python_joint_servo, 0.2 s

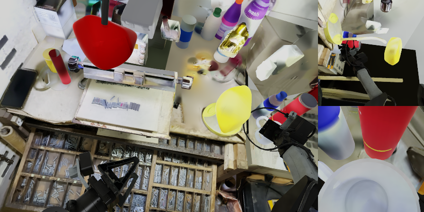R joints -17 151 114 -9 -1 1, 621 -427 -18, 66 -20 -72, -31 -95 -2, 80. L joints -34 31 16 11 -3 -97, 242 73 235, 85 -53 -8, 13 6 99, 98. Camera 143 50 732, 50 2 -87, 26 -96 13
right.servo_j([-0.304, 2.635, 1.996, -0.163, -0.009, 0.015])
right.gripper.move(0.080)
left.servo_j([-0.596, 0.545, 0.271, 0.192, -0.047, -1.692])
left.gripper.move(0.098)

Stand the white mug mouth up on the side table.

right.servo_j([-0.309, 2.638, 2.009, -0.157, -0.012, -0.002])
right.gripper.move(0.070)
